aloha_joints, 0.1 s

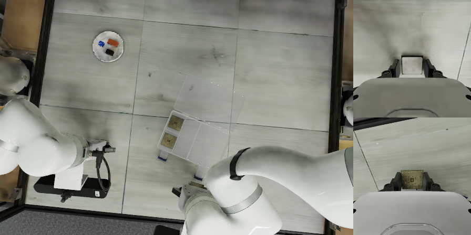R joints 19 31 15 73 -13 42 -41, -282 -59 46, 0 0 -100, 17 99 0, 40. L joints -29 5 -5 25 -5 19 61, -186 250 12, 0 0 -100, 0 -100 0, 47. Camera -123 13 708, 7 1 -100, 10 -100 0
[-0.507, 0.085, -0.082, 0.435, -0.082, 0.338, 1.060, 0.52, 0.324, 0.546, 0.267, 1.281, -0.219, 0.734, -0.713, 0.45]

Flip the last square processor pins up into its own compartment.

[-0.507, 0.086, -0.083, 0.436, -0.082, 0.338, 1.060, 0.33, 0.247, 0.461, 0.257, 1.183, -0.187, 0.712, -0.760, 0.33]
